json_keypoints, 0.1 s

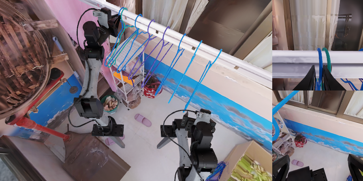R 25 -277 1312, 84 -28 -47, -27 -96 9, 98. L 455 131 1561, 82 -56 15, -57 -82 2, 14. Camera -199 15 2034, 45 3 -89, 2 -100 -2
{"right": {"points": [-75.3, -243.2, 1368.3, 41.1, -220.6, 1306.6, 9.2, -333.7, 1317.7]}, "left": {"points": [357.0, 197.5, 1542.2, 445.3, 116.6, 1561.0, 464.6, 144.8, 1560.3]}}

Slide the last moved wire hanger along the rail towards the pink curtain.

{"right": {"points": [-75.3, -243.3, 1368.3, 41.1, -220.5, 1306.5, 9.2, -333.8, 1317.7]}, "left": {"points": [357.3, 197.1, 1542.1, 447.0, 118.0, 1561.0, 464.6, 144.1, 1560.6]}}
